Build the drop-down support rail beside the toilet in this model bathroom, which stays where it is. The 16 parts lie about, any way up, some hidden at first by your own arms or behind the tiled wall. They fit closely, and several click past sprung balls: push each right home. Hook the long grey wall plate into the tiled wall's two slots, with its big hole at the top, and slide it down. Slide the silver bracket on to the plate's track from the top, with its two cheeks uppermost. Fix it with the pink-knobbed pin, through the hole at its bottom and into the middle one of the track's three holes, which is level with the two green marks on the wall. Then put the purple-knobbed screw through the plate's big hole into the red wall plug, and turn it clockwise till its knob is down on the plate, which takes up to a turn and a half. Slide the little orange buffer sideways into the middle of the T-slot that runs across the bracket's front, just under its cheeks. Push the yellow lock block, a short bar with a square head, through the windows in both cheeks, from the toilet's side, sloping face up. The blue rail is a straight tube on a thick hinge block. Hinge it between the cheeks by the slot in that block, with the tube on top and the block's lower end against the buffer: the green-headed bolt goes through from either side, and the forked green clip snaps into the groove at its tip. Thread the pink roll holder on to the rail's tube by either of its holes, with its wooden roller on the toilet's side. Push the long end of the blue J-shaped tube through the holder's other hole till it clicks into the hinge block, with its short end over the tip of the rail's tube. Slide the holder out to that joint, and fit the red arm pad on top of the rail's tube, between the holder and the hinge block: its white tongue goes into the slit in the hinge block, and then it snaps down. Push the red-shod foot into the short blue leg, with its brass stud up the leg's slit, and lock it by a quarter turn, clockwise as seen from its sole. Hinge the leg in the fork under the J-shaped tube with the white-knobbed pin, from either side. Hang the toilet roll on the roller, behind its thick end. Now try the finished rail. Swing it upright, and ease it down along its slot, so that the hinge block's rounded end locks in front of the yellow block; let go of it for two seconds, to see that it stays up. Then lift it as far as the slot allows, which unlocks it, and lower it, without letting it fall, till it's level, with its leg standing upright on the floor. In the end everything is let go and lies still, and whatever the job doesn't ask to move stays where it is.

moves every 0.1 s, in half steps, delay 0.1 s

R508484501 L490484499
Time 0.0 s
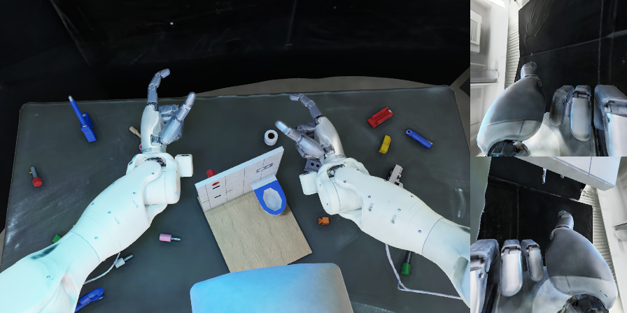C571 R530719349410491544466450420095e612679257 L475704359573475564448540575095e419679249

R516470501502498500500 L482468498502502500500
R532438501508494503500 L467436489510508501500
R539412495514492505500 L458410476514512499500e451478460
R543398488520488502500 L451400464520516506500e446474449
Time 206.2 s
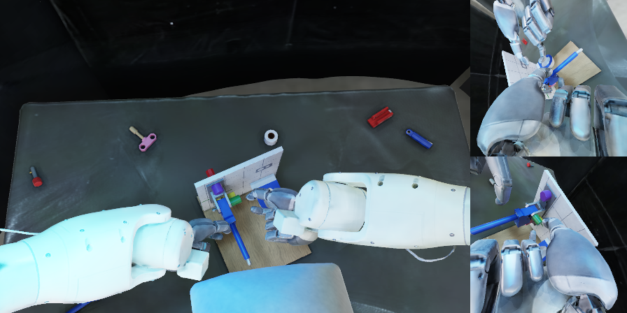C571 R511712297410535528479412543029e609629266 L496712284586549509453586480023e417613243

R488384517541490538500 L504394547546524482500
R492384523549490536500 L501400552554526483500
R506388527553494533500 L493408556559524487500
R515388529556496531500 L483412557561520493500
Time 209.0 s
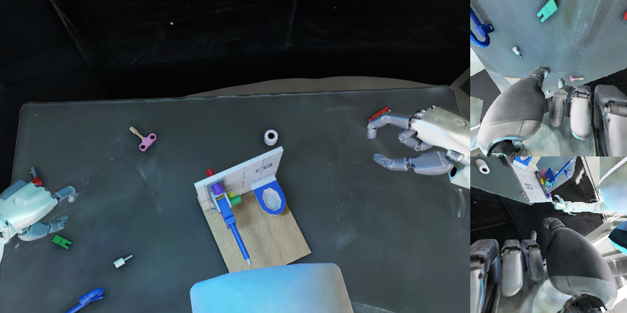C571 R564676315422562499517521404029e641642222 L408731298515598513527484595031e392649205

L449588443484522523500
L454578452484518521500e507496553
L468550473491510513500e505504535
L481526488497506506500
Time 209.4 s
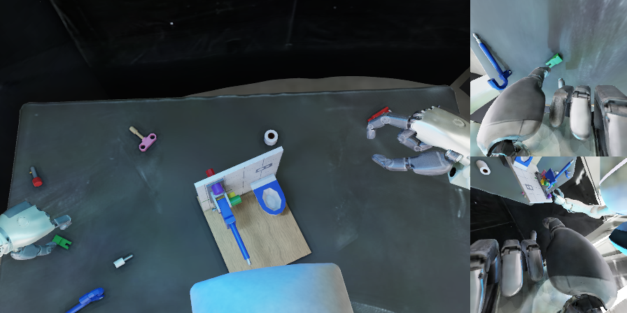C571 R564676315422562499517521404029e641642223 L398748287500600500542500591031e393645215

L490510499
hold
hold
hold
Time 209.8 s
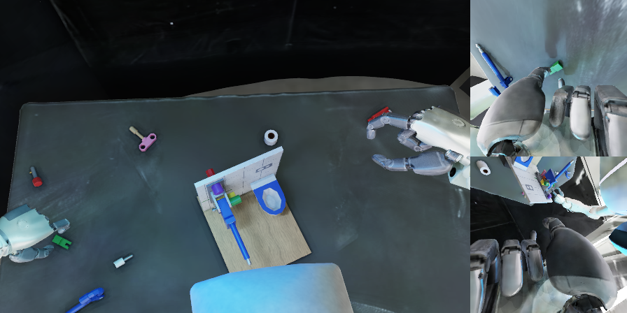C571 R564677315422562499517521404029e641642223 L396751286499600499543501590031e394645219

hold
L498516502498498500500
L494534503
L496530500
L500518498
L500512500
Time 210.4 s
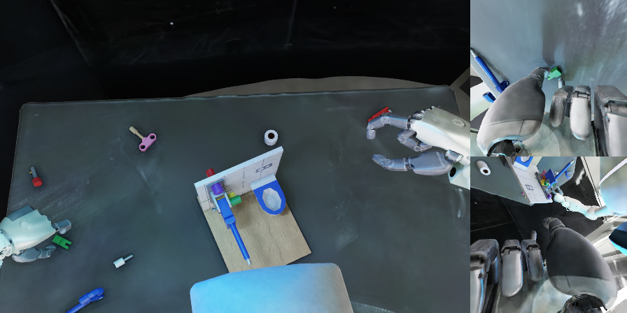C571 R564677315422563499517521404029e641642223 L395755287499600498543502590031e396647224

L500512500
L500508500
L502506500
Le505494512
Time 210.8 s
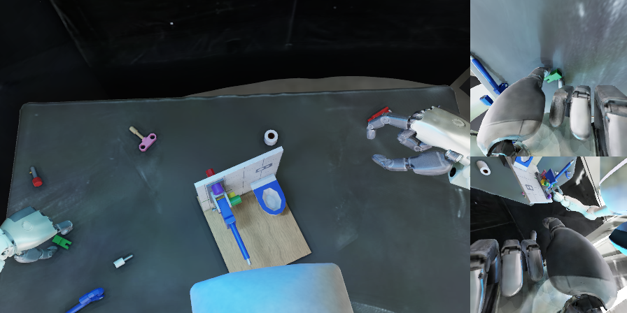C571 R564677315422563499517521404029e641642223 L395758287499600498543502590031e396647226

Le503494510
hold
hold
hold
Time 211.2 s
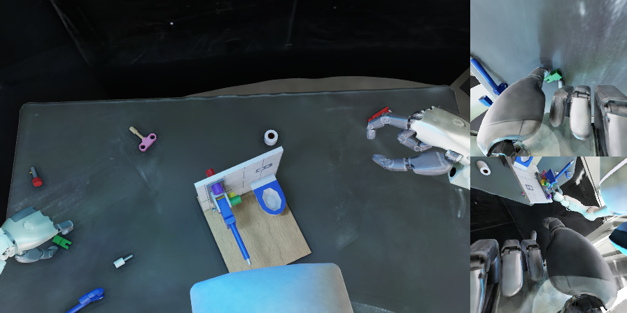C571 R564677315422563499517521404029e641642223 L395758287499600498543502590031e397647227

L498500500500500502467
L498500500500500502467
L500500500498500500487
L500500500498500500487
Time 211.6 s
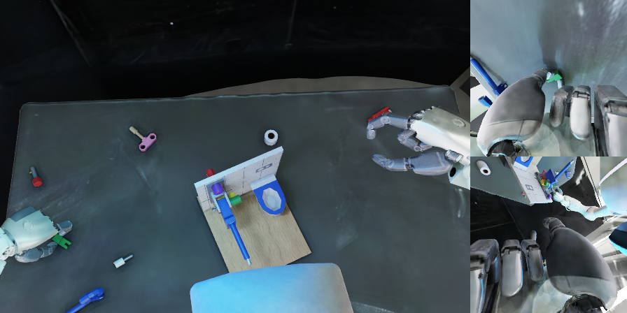C571 R564677315422563499517521404029e641642223 L395758287498600498543502590015e397647227

L500500500500500500487
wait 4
L500492500
L500482500
L500472500
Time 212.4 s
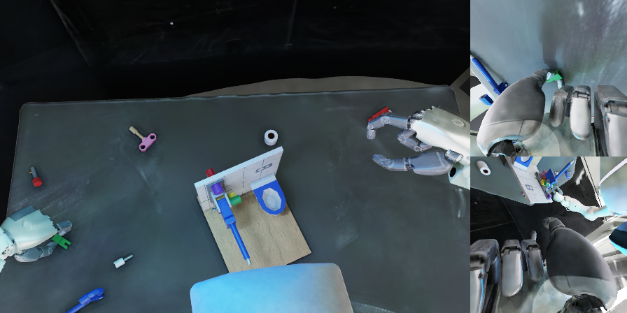C571 R564677315422563499517521404029e641642223 L395757287498600498543503590015e396646226

L500466500
L500468500
L500472500
L500484500e500488496
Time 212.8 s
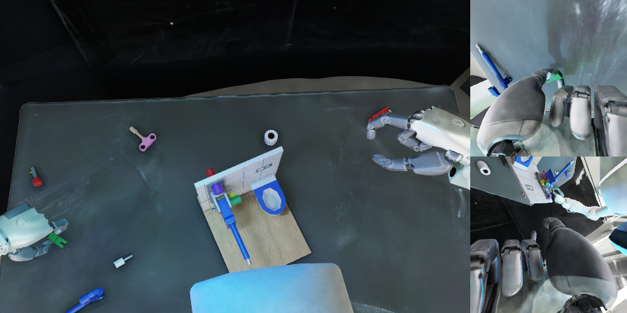C571 R564677315422563499517521404029e641642223 L395750287498600498543503590015e395644221

L500496502e503490508
L500498504
hold
hold
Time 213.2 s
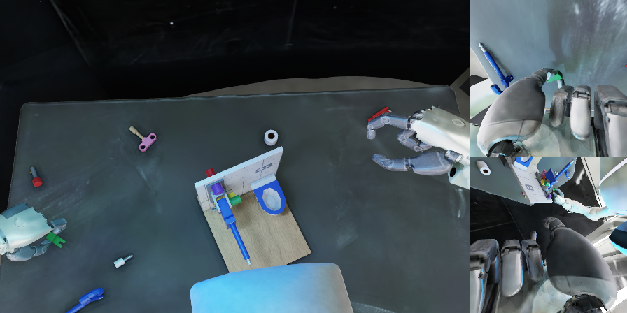C571 R564677315422563499517521404029e641642223 L395749287498600498543503590015e395642220

L498486502
L496476502
L531456513503490486490
L566440524504482472490
L592440532505480462490e494500471
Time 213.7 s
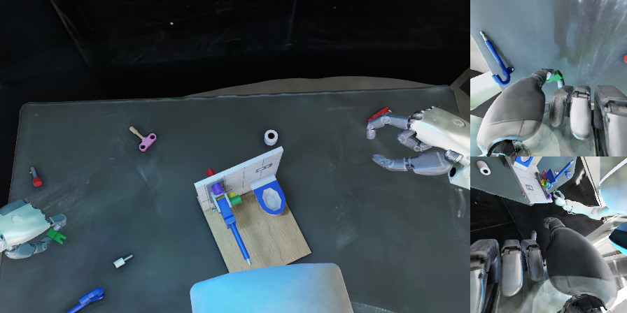C571 R564677315422563499517521404029e641642223 L400742289505600499538499592015e394642215

L605448533504478456490e499500488
L610452532500476454490
L610454530498474450490
L606456525493472447490
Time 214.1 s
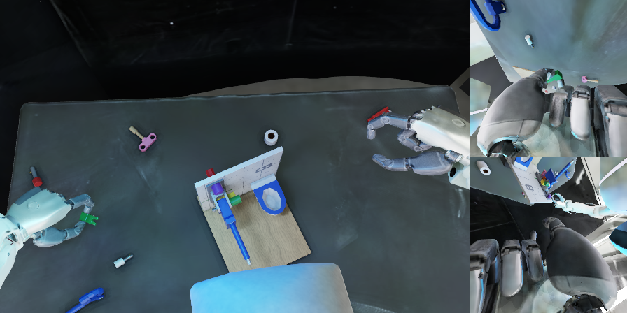C571 R564677315422563499517521404029e641642223 L422730296538592505518487597015e393643211

L605456521489470447490
L597460519484470448490
L589464514480470448490
L580470509476470450490
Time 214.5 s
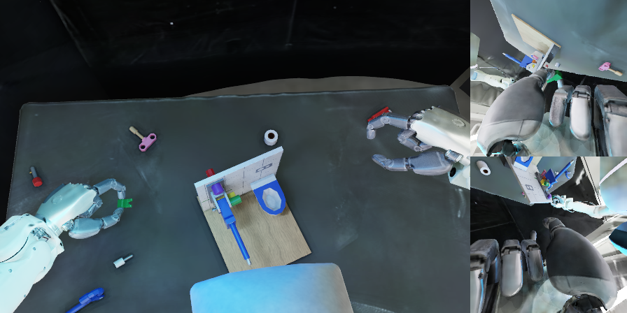C571 R564677315422563499517521404029e641642223 L444721301570570510491495599014e393644213

L574476506472472451490
L568484502468472455490
L562492497466472457490
L559498493461472458490
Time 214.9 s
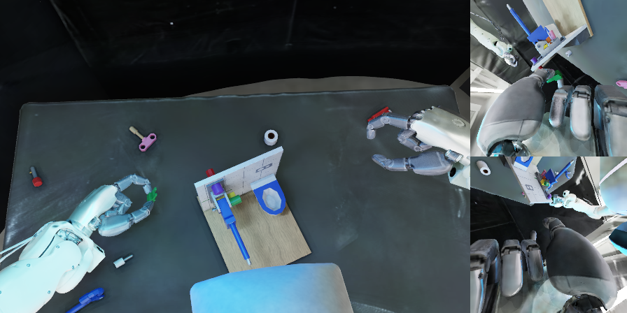C571 R564677315422563499517521404029e641642223 L459716302588544516472523593014e394644217

L557502489459474460490
L554506485457476460490
L554512479455478462490
L555516473453480466490
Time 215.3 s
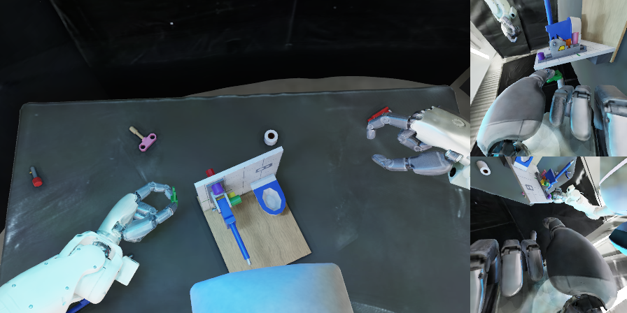C571 R564677315422563499517521404029e641642223 L471716300595521524468560574014e395646221

L553516469451480466490
L553516463449482467490
L556518459446484469490
L556514457446486469490
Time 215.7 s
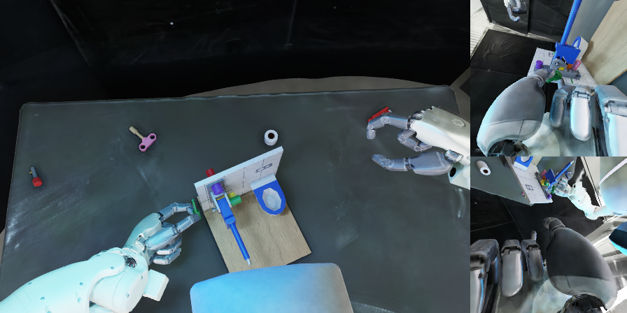C571 R564677315422563499517521404029e641642223 L482720293594508533479589540014e396647225

L556512453446488469490
L550504460450490474490
L543500470456492478490e503512508
L525496494471494485490
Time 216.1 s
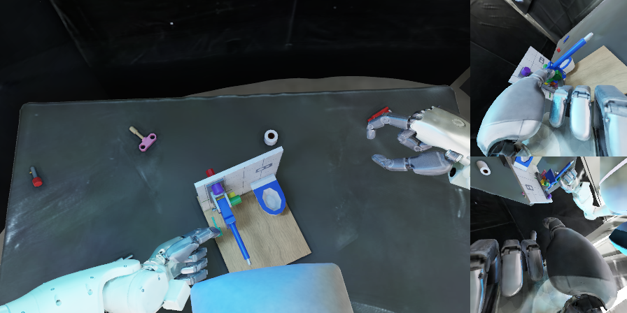C571 R564677315422563499517521404029e641642223 L493722285592502540497600502014e397649228

L509494511485496493490
L503494510494500497490
hold
hold
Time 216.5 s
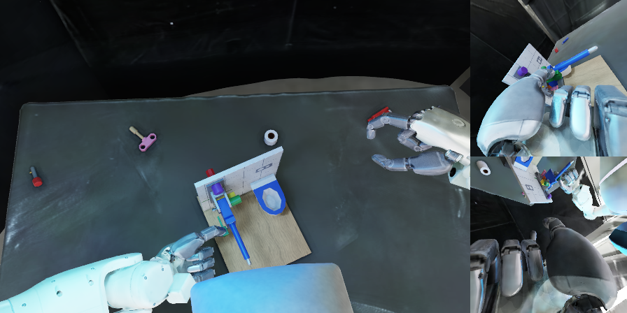C571 R564677315422563499517521404029e641642223 L495721285591502541502600491014e397649229

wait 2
L497500506498500502490
L495500512
L495498514498500504490
L497498512496502504490
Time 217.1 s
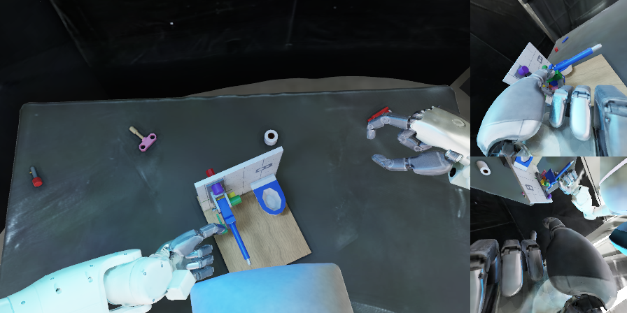C571 R564677315422563499517521404029e641642223 L495721287591503541501600490014e398649230

L501500508
L505500507
L501500506
L497500508
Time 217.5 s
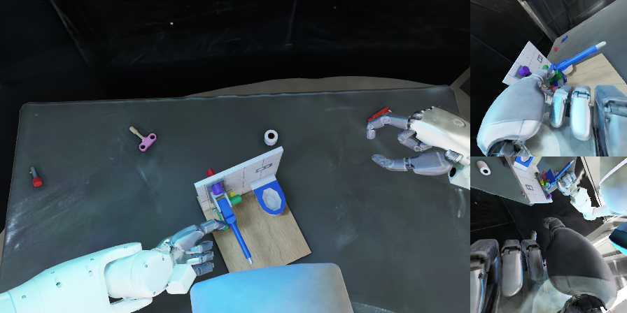C571 R564677315422563499517521404029e641642223 L495721288591505540499599488014e398648231

L497500510
L497500510
L497498506
L495498506
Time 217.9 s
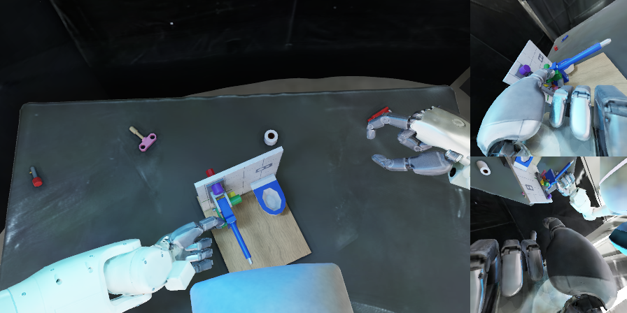C571 R564677315422563499517521404029e641642223 L494721290592505540499599488014e398648231

L497500506
hold
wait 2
L498500504500500502490
L495498508500500504490
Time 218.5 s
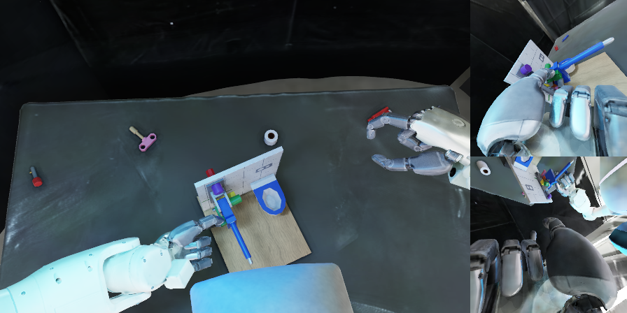C571 R564677315422563499517521404029e641642223 L494721291592505540499599488014e398648232

L495498508
L498500504498500502490
hold
hold
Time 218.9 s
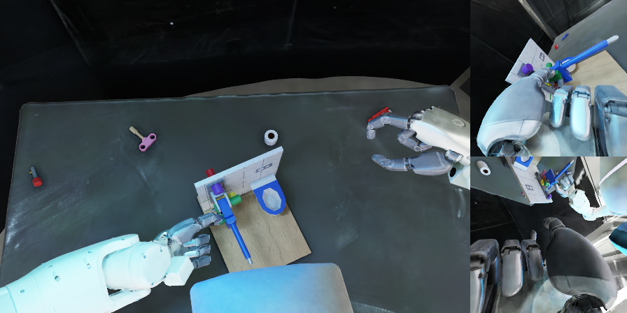C571 R564677315422563499517521404029e641642223 L493721292592507540497599488014e399647232

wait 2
L500500502500500502520
L500500500500500500520
L500500500500500500515
hold
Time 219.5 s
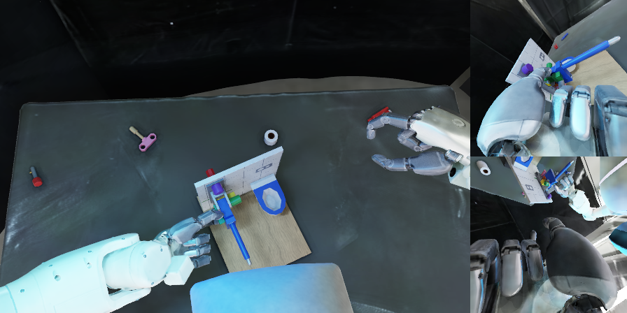C571 R564677315422563499517521404029e641642223 L493721292592508540497599488028e399647232

hold
hold
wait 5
L490498495
L483498492
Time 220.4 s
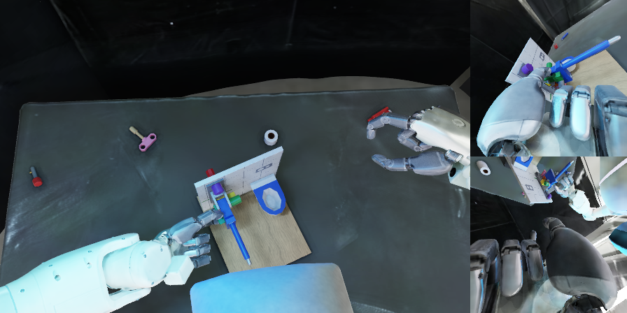C571 R564677315422563499517521404029e641642223 L493721292591508540497599488029e398647231

L471496487
L459496482
L459490488500500502500
L462484495502500504500
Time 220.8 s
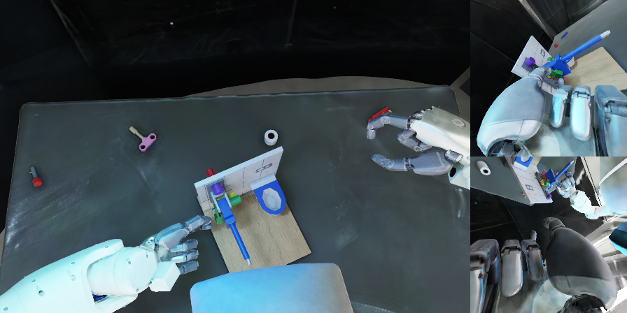C571 R564677315422563499517521404029e641642223 L486720289592509539496599487029e395647223

L440510503502504520500
L415536511503510538500
L409554526504510547500
L412564536506510551500
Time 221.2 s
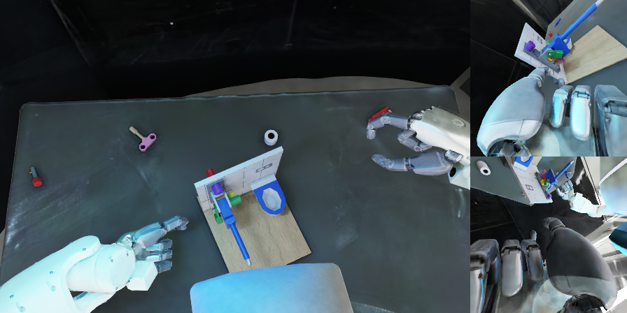C571 R564677315422563499517521404029e641642223 L472724290590527535476596490029e394647216

L418564543507512553500
L419560551507512553500
L422552561509514553500
L426546570513516555500
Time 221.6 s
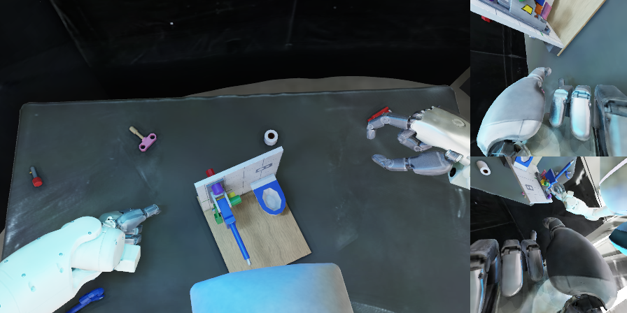C571 R564677315422563499517521404029e641642223 L453737301575558531439579498029e397643227

L435536581517518556505e556466599
L446526588518520552505e565470600
L463514601522524550500
L477512602524524548500
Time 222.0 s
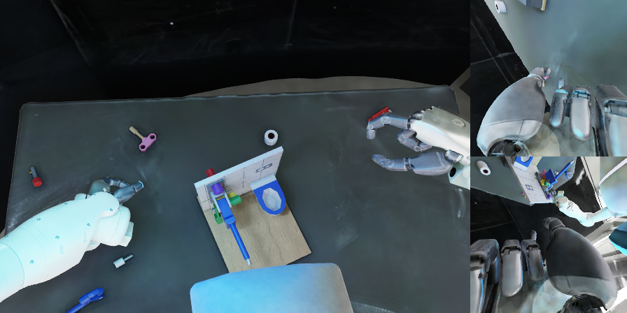C571 R564677315422563499517521404029e641642223 L440744319551580531414548517033e409639246

L503510609526526544500
L520508612526526542500e595524579
L538518594521522532500e591536566
L547530576516518521500
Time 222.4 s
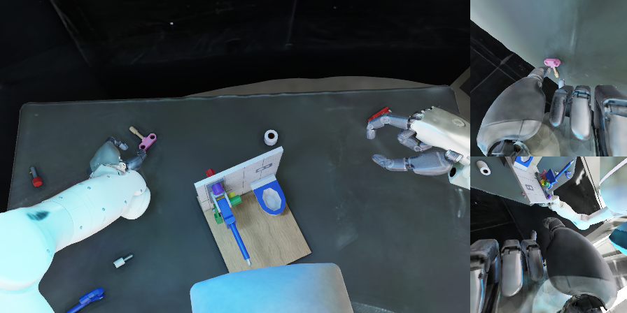C571 R564677315422563499517521404029e641642223 L440746342529587541408513538033e425643262

L534532543509510511500
L525528518504506502500
L509516507
L504506500
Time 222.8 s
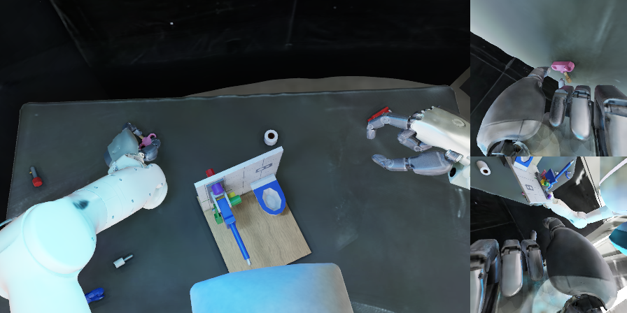C571 R564677315422563499517521404029e641642223 L446751351526586544411504544033e434651267

hold
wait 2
L507516509
L511530517
L511526509
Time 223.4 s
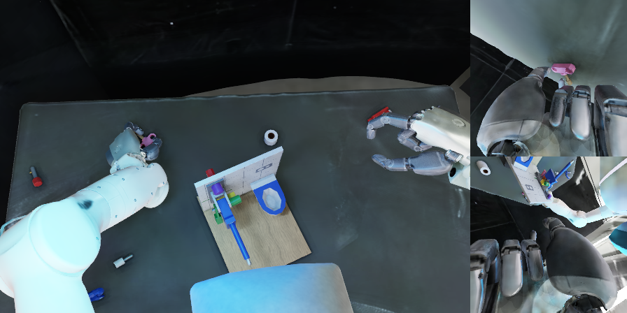C571 R564677315422563499517521404029e641642223 L446754352526586545411504545033e436653268

L508514505
L504510504
L504512504
L504510504
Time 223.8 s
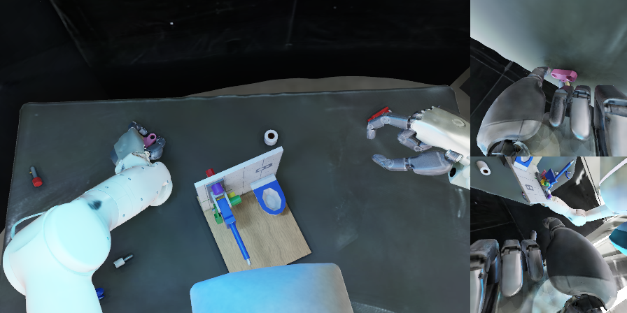C571 R564677315422563499517521404029e641642223 L448757354526586544411504545033e438657268

L504506502
hold
hold
hold
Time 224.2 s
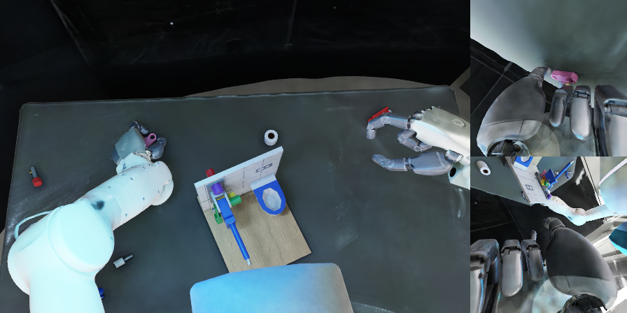C571 R564677315422563499517521404029e641642222 L448758354526586545411504545033e439659268

hold
L500502498498500500465
L500502498498500500465
L500500500500498500487
L500500500500498500487
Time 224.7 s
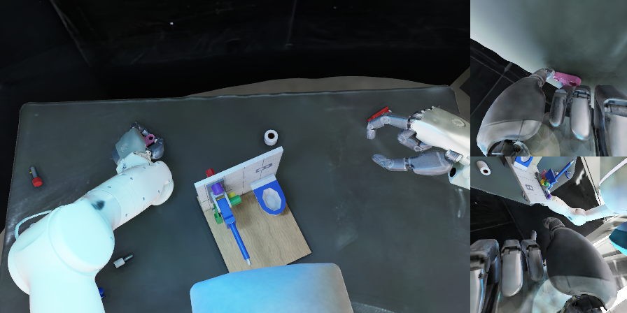C571 R564677315422563499517521404029e641642222 L448758354526586544411504545015e439659268

L500500500500500500487
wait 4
L500492500
L500484500
L498472502
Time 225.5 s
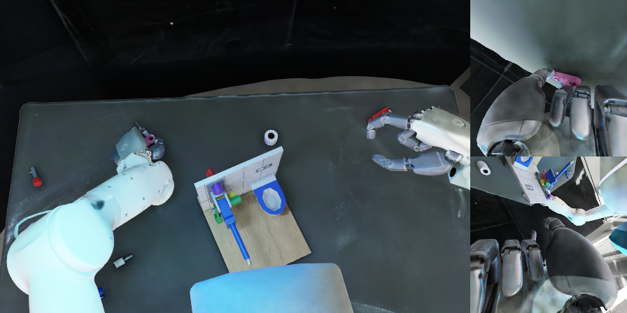C571 R564677315422563499517521404029e641642222 L449757354526586544411505545015e438657268

L498464502
L498464504
L498468502
L498482502
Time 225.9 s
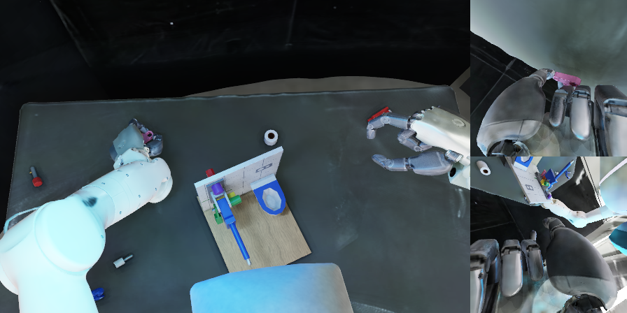C571 R564677315422563499517521404029e641642222 L449751354526586544411505545015e437652268

L498492504
hold
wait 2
L498498502500500500523
L498500500500500500523
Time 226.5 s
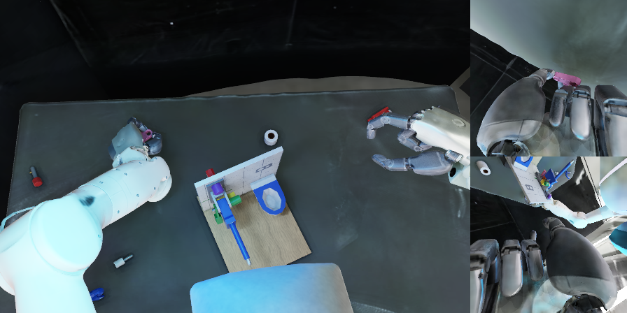C571 R564677315422563499517521404029e641642222 L448749354526586544411504545015e436651268

L500500500500500500518
hold
hold
hold
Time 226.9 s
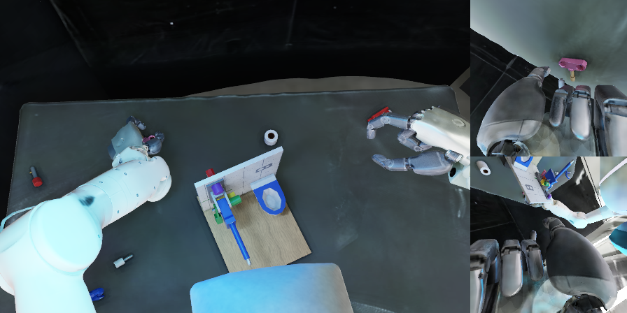C571 R564677315422563499517521404029e641642222 L448749354526586544411504545033e436650268

hold
L500486500
L500470500
L498478502
L498494500
hold
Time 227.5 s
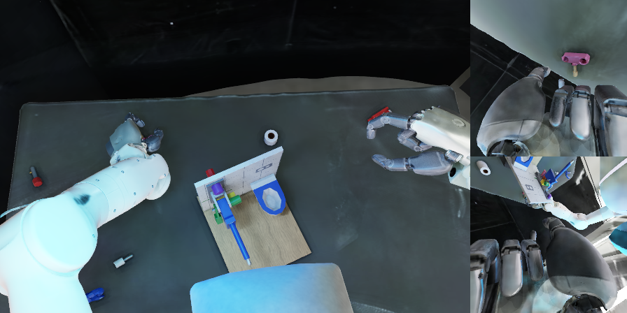C571 R564677315422563499517521404029e641642222 L448746354526586544411504545033e436647268

hold
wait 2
L503494494498502500500
L505488488498506498500
L511498485498514496500
